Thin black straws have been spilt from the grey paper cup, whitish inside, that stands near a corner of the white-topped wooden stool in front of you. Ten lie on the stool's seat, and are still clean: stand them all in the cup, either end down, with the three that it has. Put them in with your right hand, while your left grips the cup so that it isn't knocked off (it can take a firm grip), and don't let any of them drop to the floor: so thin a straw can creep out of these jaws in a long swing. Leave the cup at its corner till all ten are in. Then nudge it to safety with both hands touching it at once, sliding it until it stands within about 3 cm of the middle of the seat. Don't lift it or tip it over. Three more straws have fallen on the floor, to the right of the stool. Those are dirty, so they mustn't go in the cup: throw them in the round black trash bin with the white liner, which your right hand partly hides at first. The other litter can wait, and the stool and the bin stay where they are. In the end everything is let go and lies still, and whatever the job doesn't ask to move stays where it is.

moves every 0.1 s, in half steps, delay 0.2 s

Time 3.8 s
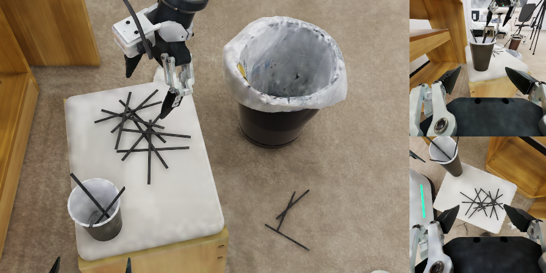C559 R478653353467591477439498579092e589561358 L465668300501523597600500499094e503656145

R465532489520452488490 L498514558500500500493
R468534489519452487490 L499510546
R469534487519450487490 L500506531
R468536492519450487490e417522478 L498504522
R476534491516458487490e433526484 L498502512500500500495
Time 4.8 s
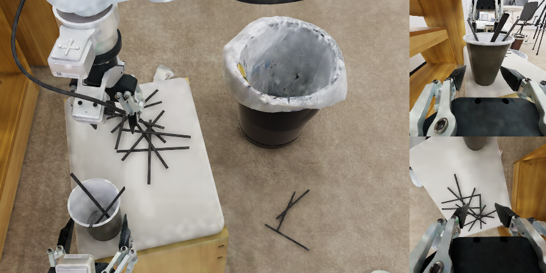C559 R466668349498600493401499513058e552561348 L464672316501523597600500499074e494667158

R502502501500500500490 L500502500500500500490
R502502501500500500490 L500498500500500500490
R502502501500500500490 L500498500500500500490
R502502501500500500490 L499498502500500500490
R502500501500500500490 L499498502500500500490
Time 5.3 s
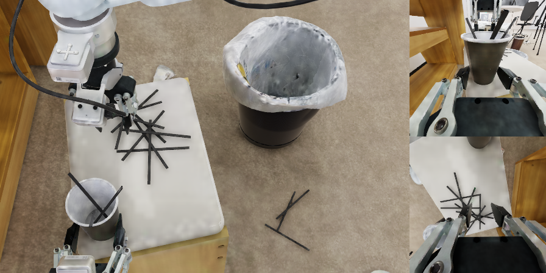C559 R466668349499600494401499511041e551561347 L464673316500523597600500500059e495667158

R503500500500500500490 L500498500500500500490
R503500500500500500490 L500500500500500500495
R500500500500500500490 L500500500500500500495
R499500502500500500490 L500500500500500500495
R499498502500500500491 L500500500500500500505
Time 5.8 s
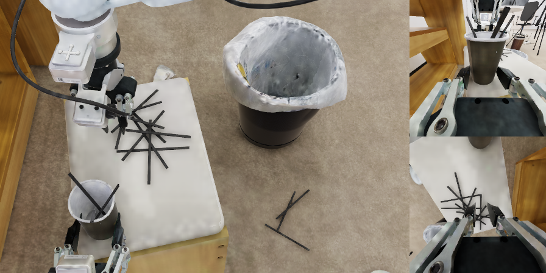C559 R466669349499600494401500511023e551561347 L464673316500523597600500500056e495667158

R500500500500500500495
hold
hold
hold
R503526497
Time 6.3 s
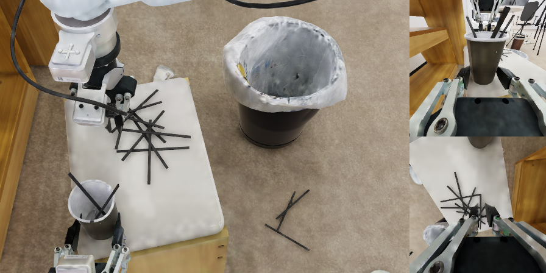C559 R466668349499600494401499511015e551562347 L464673316500523597600500500056e495667158

R504552495
R508552491
R506536492
R500518497e503526513
R501510498e504524514
R498504493497500500485
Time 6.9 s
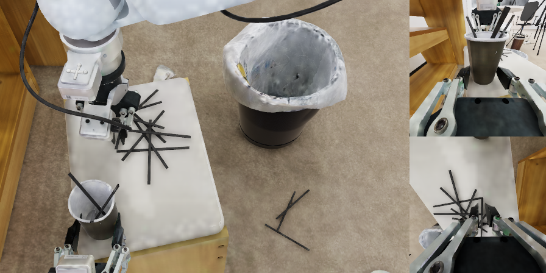C559 R467677348499600494401499511015e550565348 L464673316500523597600500500056e495667158

R498500499500500500485
R498500499500500500493
hold
hold
hold
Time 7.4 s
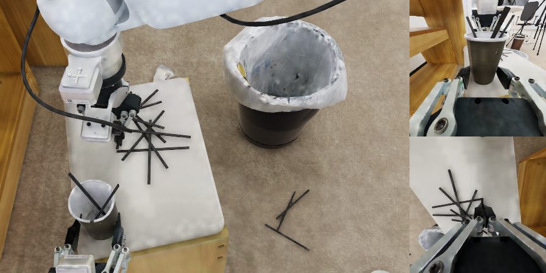C559 R467678348499600494401500511002e550567350 L464673316500523597600500500056e495667158

R500490500
R500482500
R499456502
R499436502
R495444503
R495464503e510492503
R500484503e506502505
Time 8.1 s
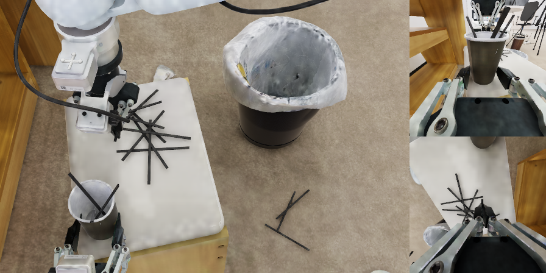C559 R467670348500600494401500511002e551564349 L464673316500523597600500500056e495667158

R499494502
hold
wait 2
R497488495495504503498
R495474488489508507498
R487452469478514511498
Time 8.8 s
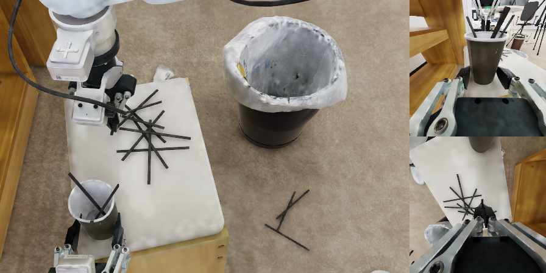C559 R467666347499600493401500511002e553564350 L464673316500523597600500500056e495667158

R480436452469518516498
R476422441461524522498
R475414436456528525498
R480416434453530526498
R483422436453528526498
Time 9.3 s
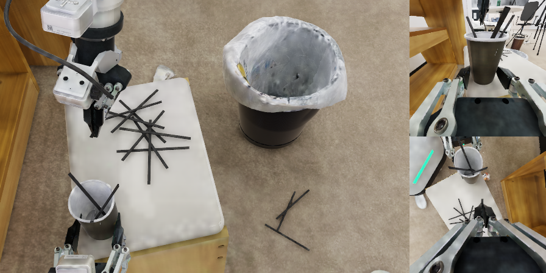C559 R462651336482593469405492529002e563565355 L464673316500523597600500500056e495667158

R490430440451528524498
R494432441451528524498
R500442443452528523498
R503446443454526524498
R509458445454526524498e584584518
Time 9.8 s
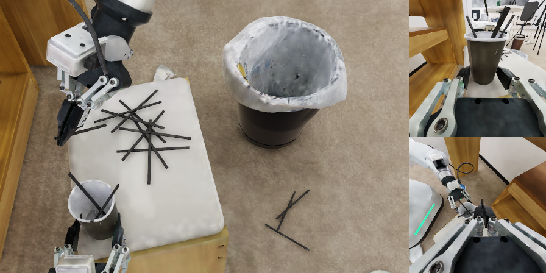C559 R457631321450565442419490558002e583574363 L464673316500523597600500500056e495667158

R512466448452526523498e581590512
R512520451471514513498
R511570455492502504498
R509590471
R509598489
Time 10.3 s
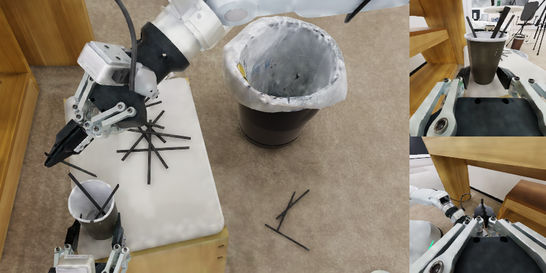C559 R457627309429534439434499575002e600591366 L464673316500523597600500500056e495667158

R507588498e497554500
R504576501e497552500
R500548500
R500532500
R498514499
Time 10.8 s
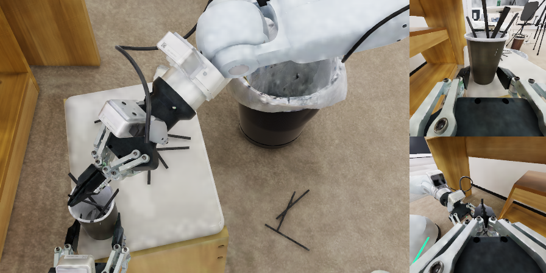C559 R459647307430534438434499575002e599601366 L464673316500523597600500500056e495667158

R500506500
hold
hold
R498500499499500502514
R498500499499500502512
R500502500498500499509
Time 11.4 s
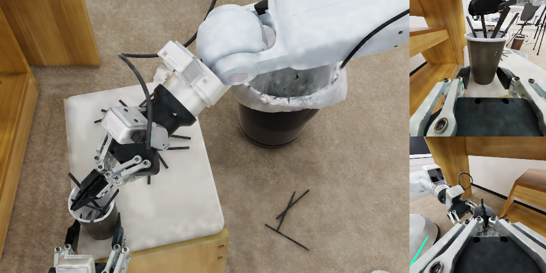C559 R459650307429534438434499575003e599603366 L464673316500523597600500500056e495667158

hold
hold
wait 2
R501492506501504496500
R503484513503508490500
R509470533507516482500
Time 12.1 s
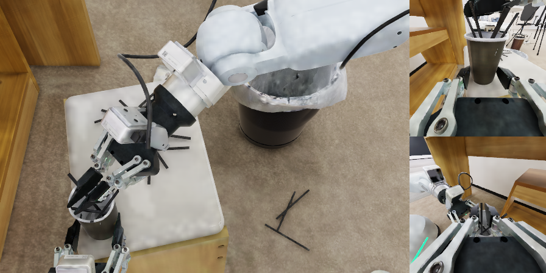C559 R459650308429534438434501575013e599603366 L464673316500523597600500500056e495667158

R515462551510522475500
R522470570514528470500
R526482584515532466500
R529502587515532463500
R528514585515532463500
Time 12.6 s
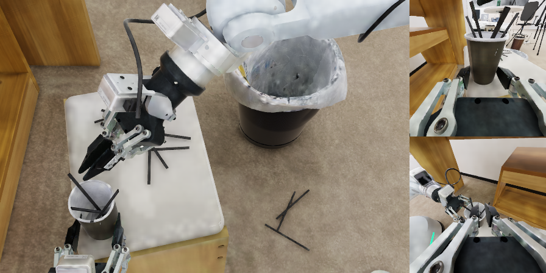C559 R462647320430555455452509587013e603592365 L464673316500523597600500500056e495667158

R525530583515532460500
R523540582515534460500e445344470
R525552586519534458500
R525560586520532457500
R518562567516528462500e386388440
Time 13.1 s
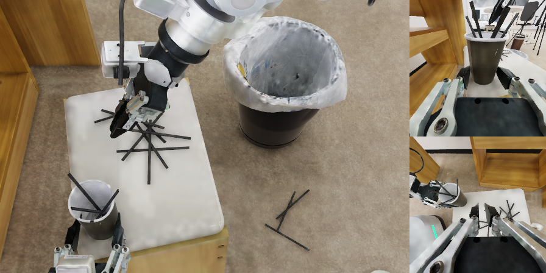C559 R469654341445582482484511598013e597571361 L464673316500523597600500500056e495667158

R509558555517524467500e383416437
R503544537512518476500
R496530520508512484500
R498514509504504493500e462484477
R500506503e483488486
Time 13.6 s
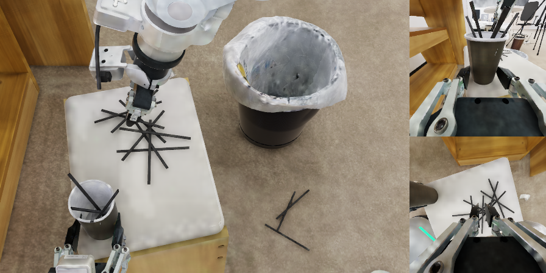C559 R472668353469595501509502600013e574549350 L464673316500523597600500500056e495667158

R501500506
hold
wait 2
R493524502
R485546503502502501500
R490550500e458508488
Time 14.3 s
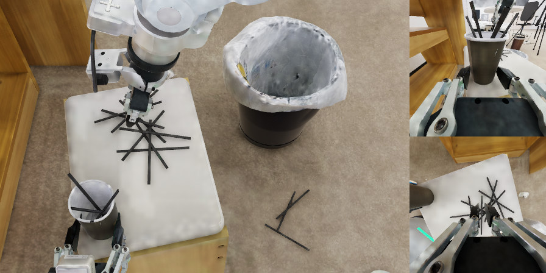C559 R471670354471596502509500600013e569547347 L464673316500523597600500500056e495667158

R494536498e460496482
R499518504
R500508503
R498504499500500500486
R500502497500500500486e491494492
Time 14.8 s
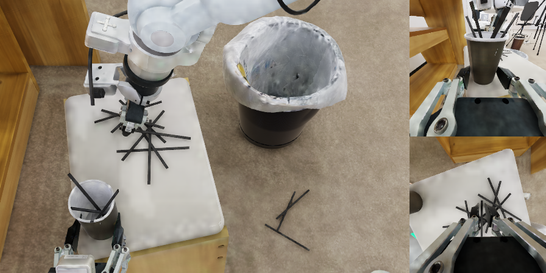C559 R469677354470595503510500600013e563549345 L464673316500523597600500500056e495667158

R500502500500500500494e491494492
hold
hold
hold
R501492498
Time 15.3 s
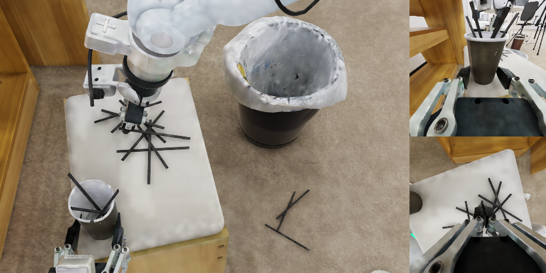C559 R469678354470595503510499600002e562548344 L464673316500523597600500500056e495667158

R501482498
R500458500
R498438499
R496444499e506462471
R496462499e497468469
R500486503
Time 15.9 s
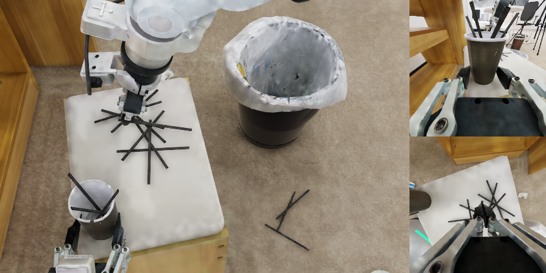C559 R469670354471596503510500599003e564544342 L464673316500523597600500500056e495667158

R502496501
hold
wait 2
R495484493499498507498
R492470485500496513498
R484444469498494527498
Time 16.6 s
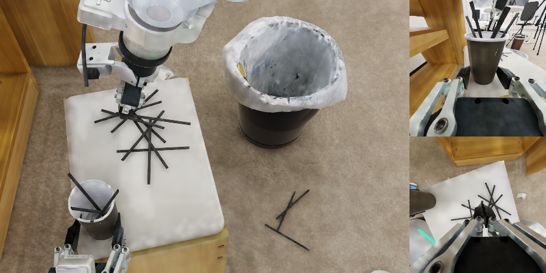C559 R469666354470595503510500600003e565540339 L464673316500523597600500500056e495667158

R474424453498492537498
R474408434496490549498e597482508
R471400419497486557498
R482406412497486557498
R485412412497486557498
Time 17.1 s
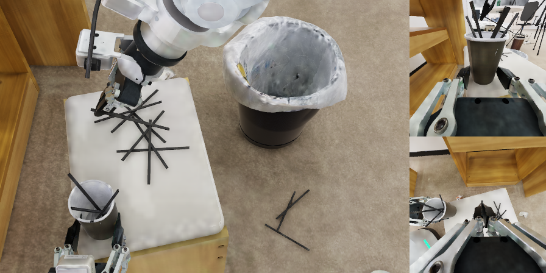C559 R462648343440580499502502600003e581537341 L464673316500523597600500500056e495667158

R490420411496486559498e575556547
R493428414496486559498e555570553
R498446415491488555498
R498460418494488552498
R497520438496492530498
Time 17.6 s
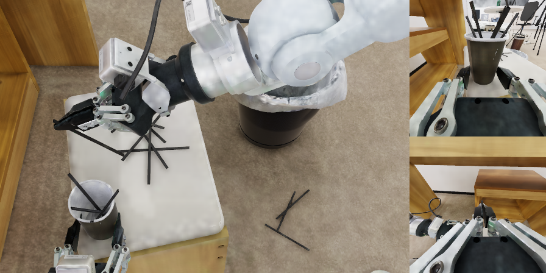C559 R456625323407536489488500599003e598547350 L464673316500523597600500500056e495667158

R494576456495496509498e443578544
R496600476e457592545
R502598494
R505588504
R506582502e495582527
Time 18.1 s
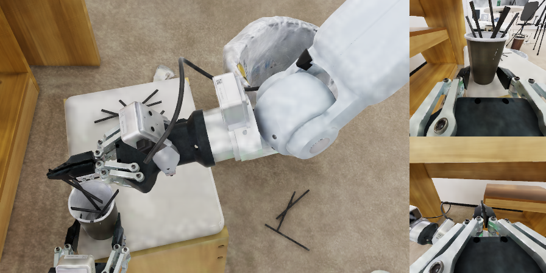C559 R455634311403516483483499599003e590564360 L464673316500523597600500500056e495667158

R506570502e514580524
R501538508
R498514506
R499504504e506512502
Re506510502
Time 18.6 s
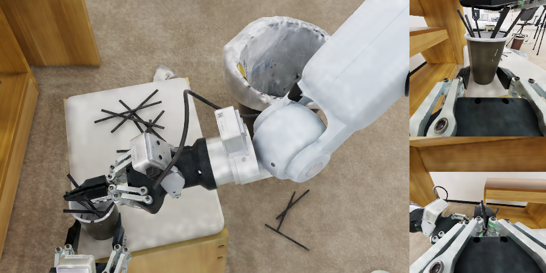C559 R456648311403516483483500599003e588578364 L464673316500523597600500500056e495667158

hold
hold
hold
R500500500500500500514
R500500500500500500512
R500500500500500500509
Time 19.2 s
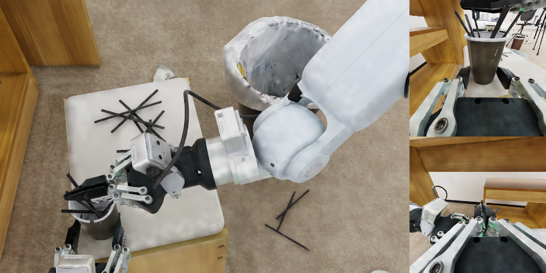C559 R456648311403516483483500599004e588580365 L464673316500523597600500500056e495667158

hold
hold
hold
hold
R501494508502500494500
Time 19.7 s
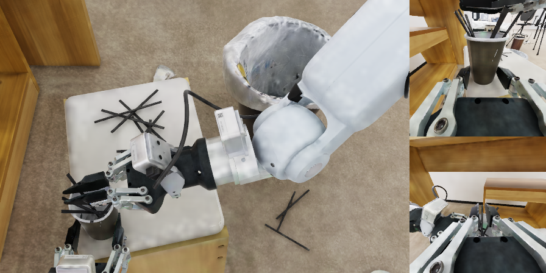C559 R456649311403516483483500599014e589579364 L464673316500523597600500500056e495667158

R500486516503498487500
R499476538506498477500
R501474558510498469500e551438480
R501478584513496462500e545436477
R501490597514496455500
R499498605515498453500
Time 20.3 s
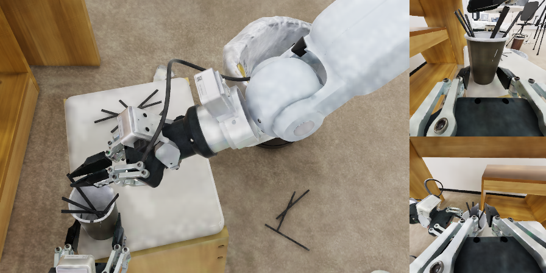C559 R458649319410540482480500598014e594569361 L464673316500523597600500500056e495667158

R497506601517496452500
R496520598517496452500e433458478
R496526598517498452500e411464476
R496536590515496450500
R495544587516496449500
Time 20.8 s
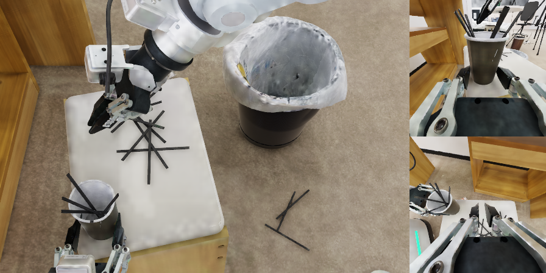C559 R460654343439578485475499597014e587555354 L464673316500523597600500500056e495667158

R493550572514498455500
R490554556512498461500e366502446
R492544532510498472500e395502452
R492532522510498482500
R496516507505498491500
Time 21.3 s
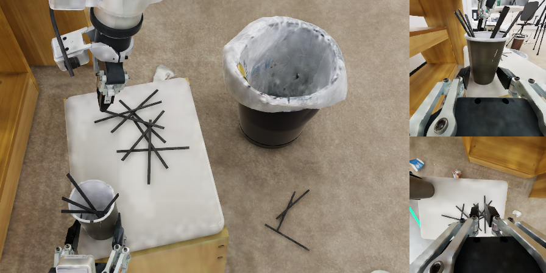C559 R460666359476597492472501596014e558552345 L464673316500523597600500500056e495667158

R497506503
hold
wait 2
R496524499
R493546496
R495548491
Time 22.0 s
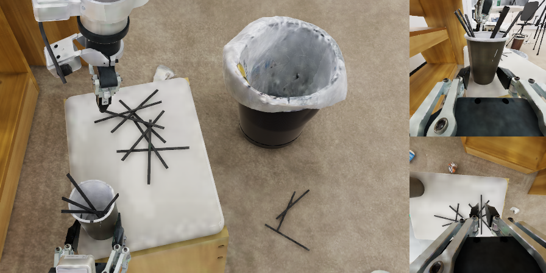C559 R460669361482598495471499596014e550553342 L464673316500523597600500500056e495667158

R495536493
R494520498
R495514496e486502491
R497510497e488498490
R500508503
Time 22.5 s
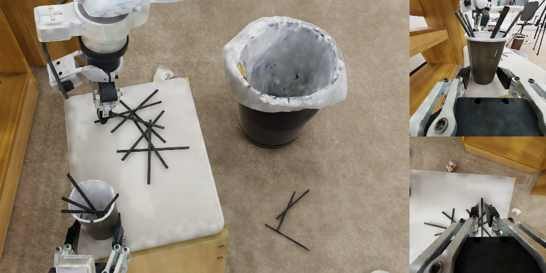C559 R458677360482598495471499596014e548558343 L464673316500523597600500500056e495667158

R502506501
R503506500
R503506500498498499486
R501506498498498499486
R501504498500500500494
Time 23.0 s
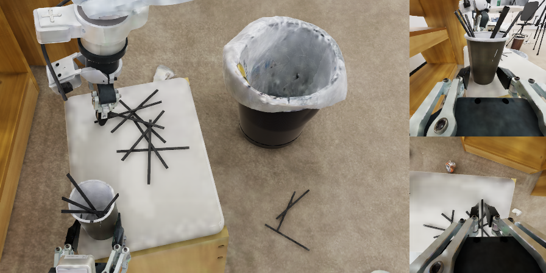C559 R458678360482598495471499596010e546557342 L464673316500523597600500500056e495667158

R501504498
R503504497
R503502497
R503490497
R503476497
R499450502
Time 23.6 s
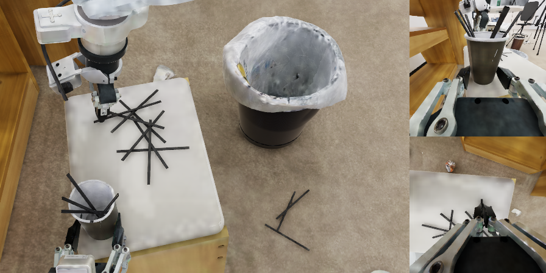C559 R458678360482598495470499595003e546557342 L464673316500523597600500500056e495667158

R495430509
R492440509
R492456509
R495476506
R495486506
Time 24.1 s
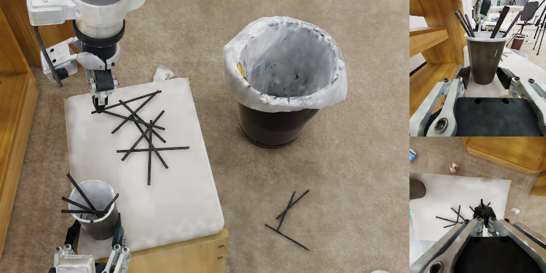C559 R459669359483598494470500595003e548552340 L464673316500523597600500500056e495667158

R495490506
R495490506
R495490506
R495490506
R496492505
R499496502
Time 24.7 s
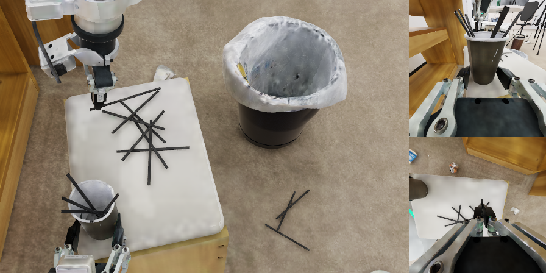C559 R458667359482598494470500595003e548552339 L464673316500523597600500500056e495667158

hold
hold
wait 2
R498486493498500506498
R496472489497502513498
R490450471494502526498
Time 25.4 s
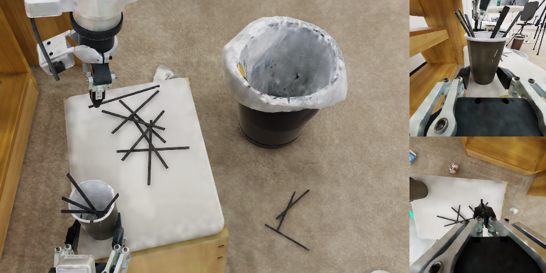C559 R458666359481598495470499596003e550551340 L464673316500523597600500500056e495667158

R486434452489502538498
R488418433486502548498
R491412423485504555498e627474525
R499416416484504557498e630494527
R506422417484502554498
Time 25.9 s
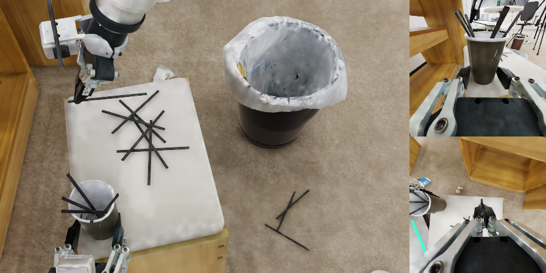C559 R453650350450586490474497597003e570545345 L464673316500523597600500500056e495667158

R512428416484502554498
R514432418483504556498
R520444416483502556498e585574542
R525454417484502554498e564586542
R526464418481502552498
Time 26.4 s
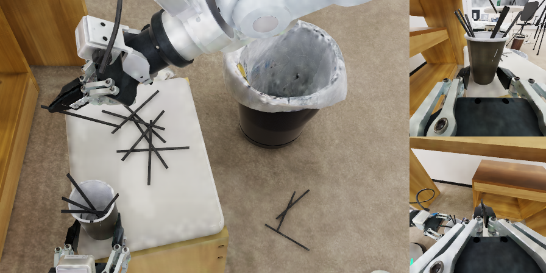C559 R453629332413546484480496598003e597551352 L464673316500523597600500500056e495667158

R526474418482502550498
R516528433487502531498
R509578442491500511498e454586534
R505600465e467598530
R506602487
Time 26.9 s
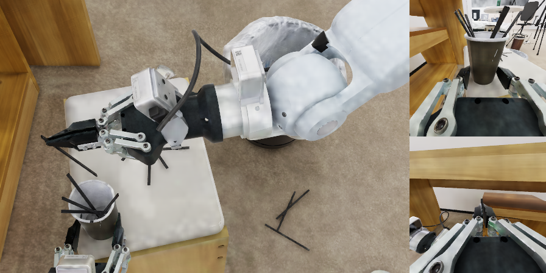C559 R457623315401505484484498599003e600569361 L464673316500523597600500500056e495667158

R505592504
R504582501e501578511
R503560500e515574507
R502540507
R500518503
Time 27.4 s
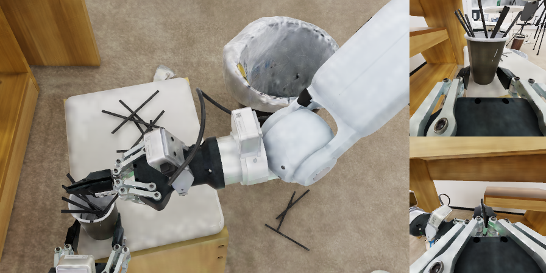C559 R458644311402505483483499599003e595588366 L464673316500523597600500500056e495667158

R500506500e506512499
Re506508499
hold
hold
hold
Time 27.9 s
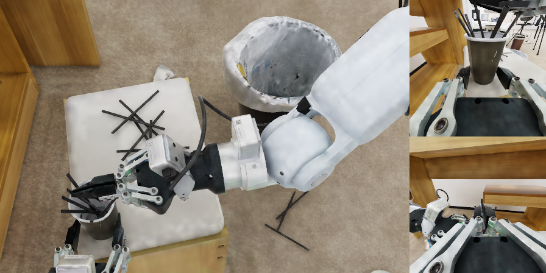C559 R458647312401505484484500599003e596594366 L464673316500523597600500500056e495667158

R500502500500498500514
R500502500500500500512
R499500504500502500509
hold
hold
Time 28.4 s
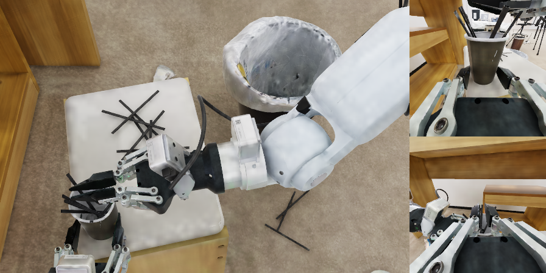C559 R458648312401505484484500599013e597594366 L464673316500523597600500500056e495667158

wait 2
R502494504502496494500
R502490510506494489500
R503480531514492483500
R504480542519488474500e549440488
R505478563524484468500e548434483
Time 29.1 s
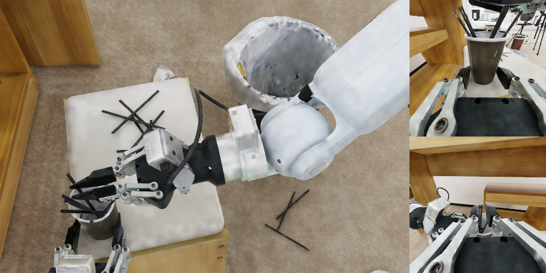C559 R459647313403512480480498598014e599589366 L464673316500523597600500500056e495667158

R504484576527482465500
R502490585529482465500
R502498582531482463500
R502508579529482462500
R503514578529482462500e443450487
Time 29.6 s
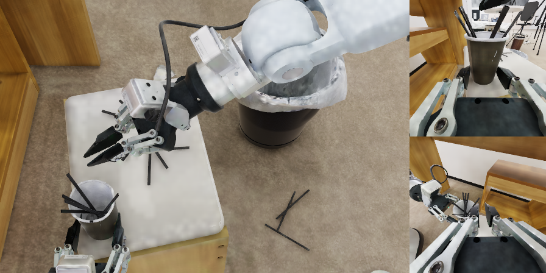C559 R462648326418549470460489591014e604573362 L464673316500523597600500500056e495667158

R503520578529482462500e429458488
R500520572528482460500
R499526570529480459500
R501532568529480459500
R500538565529482459500
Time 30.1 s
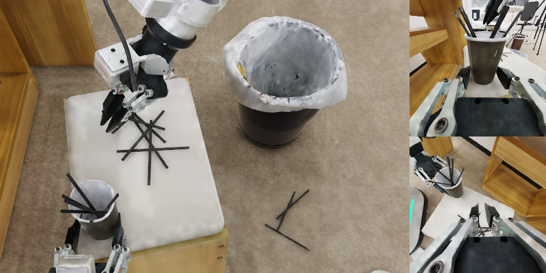C559 R466655344453584473436489576014e585559357 L464673316500523597600500500056e495667158

R501542561529480459500e385496467
R500544547525482464500e396512471
R496546533520486470500
R496536517515490479500
R495524509511492486500
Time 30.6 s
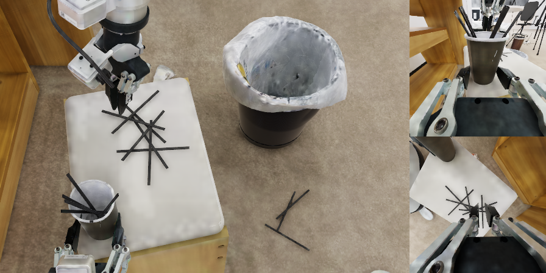C559 R468664356486598487423497563014e562556350 L464673316500523597600500500056e495667158

R498512506505496494500e483514499
R497504503e498512506
hold
R499498504
R499500504
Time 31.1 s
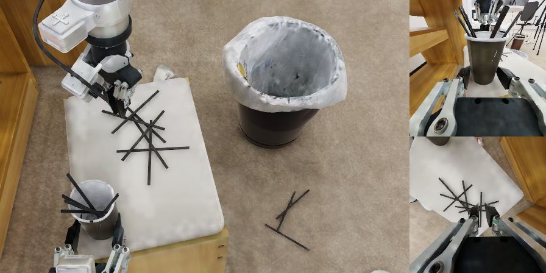C559 R467669357495600493419500559014e553559347 L464673316500523597600500500056e495667158

R499500504
hold
hold
R500526497
R499550494
R505552491
